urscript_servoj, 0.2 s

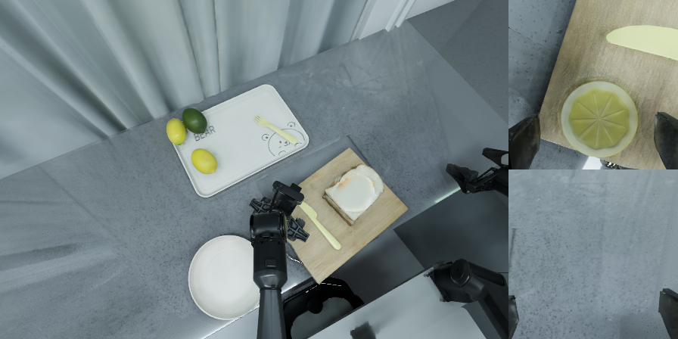R joints -47 51 -41 49 51 -65, 251 -380 153, 82 -5 -57, -6 -100 0, 99. L joints -27 101 -81 -14 57 38, 345 70 46, 16 -30 -94, -86 -51 2, 72. Camera 251 194 763, 32 -15 -94, -44 -90 0
servoj([-0.8204, 0.8878, -0.7102, 0.8562, 0.8834, -1.1298]) # right
rq_move(2) # right
servoj([-0.4658, 1.7685, -1.4198, -0.2521, 1.0002, 0.6576]) # left
rq_move(69) # left

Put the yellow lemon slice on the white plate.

rq_move(0) # right
servoj([-0.4782, 1.7753, -1.3992, -0.2403, 0.9537, 0.6358]) # left
rq_move(71) # left
